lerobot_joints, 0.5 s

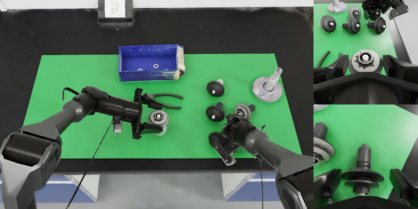R joints 20 105 -55 -39 47 -74, 338 -290 30, 24 -42 -88, -86 -50 0, 81. L joints -15 125 -80 -74 60 -59, 383 1 92, 0 -86 -50, -100 0 -1, 65. Camera -2 -5 849, 50 1 -87, 0 -100 -1
{"right_j1.pos": 19.7, "right_j2.pos": 105.0, "right_j3.pos": -55.0, "right_j4.pos": -38.7, "right_j5.pos": 47.0, "right_j6.pos": -73.7, "right_grip.pos": 95, "left_j1.pos": -15.4, "left_j2.pos": 124.7, "left_j3.pos": -79.9, "left_j4.pos": -73.9, "left_j5.pos": 60.5, "left_j6.pos": -59.4, "left_grip.pos": 76}

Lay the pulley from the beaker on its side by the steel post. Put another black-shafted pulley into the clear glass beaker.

{"right_j1.pos": 19.7, "right_j2.pos": 104.8, "right_j3.pos": -55.0, "right_j4.pos": -38.3, "right_j5.pos": 46.9, "right_j6.pos": -74.2, "right_grip.pos": 96, "left_j1.pos": -15.4, "left_j2.pos": 124.5, "left_j3.pos": -79.4, "left_j4.pos": -74.2, "left_j5.pos": 60.2, "left_j6.pos": -59.3, "left_grip.pos": 96}
